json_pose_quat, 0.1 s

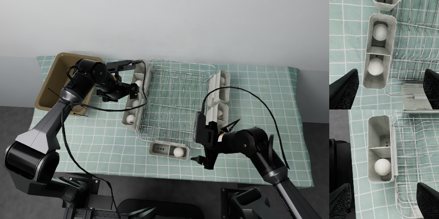R 156 -121 213, 8 49 -87, 99 -11 2, 73. L 325 134 216, 17 -21 -96, 5 -97 22, 73. Camera -16 -29 908, 40 3 -92, 6 -100 0
{"right": {"position": [0.156, -0.121, 0.213], "rotation": [0.163, -0.718, -0.647, -0.199], "gripper": 0.073}, "left": {"position": [0.325, 0.134, 0.216], "rotation": [0.110, 0.990, 0.036, 0.080], "gripper": 0.073}}

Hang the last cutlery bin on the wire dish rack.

{"right": {"gripper": 0.074}, "left": {"position": [0.324, 0.135, 0.219], "rotation": [0.112, 0.990, 0.037, 0.084], "gripper": 0.074}}
